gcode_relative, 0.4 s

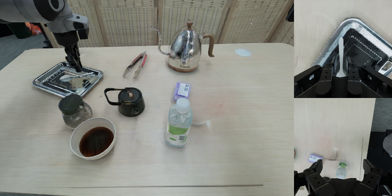R 331 -250 316, 1 -1 -100, -100 -3 -1, 85. L 631 294 55, -1 4 -100, -98 -22 0, 23. Camera 117 -11 403, 68 2 -73, 1 -100 -2

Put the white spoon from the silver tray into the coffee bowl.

T2 G91 G1 X0.3 Y-2.4 Z-5.9 A0.0 B0.0 C0.0 S23.1
